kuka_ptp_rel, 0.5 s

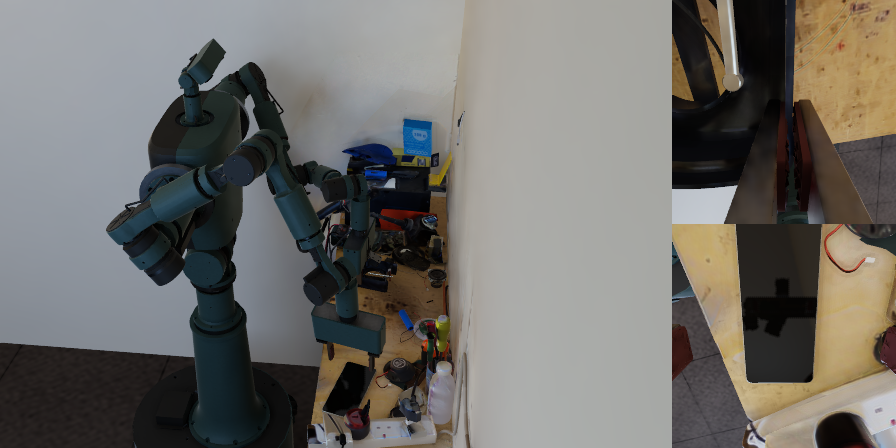R joints 34 85 77 96 31 31 -113, 404 -353 110, 5 13 -99, 96 -26 1, 85. L joints -126 -134 140 -58 -6 111 -54, 395 -38 88, 0 -1 -100, -18 -98 1, 2. Camera 499 -1559 1298, -9 82 -56, 99 11 0

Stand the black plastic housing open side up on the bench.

R: GRIP(86.0)
L: PTP_REL {A1 2.35, A2 1.75, A3 3.42, A4 4.69, A5 -1.10, A6 -7.22, A7 -0.98}
L: GRIP(0.0)
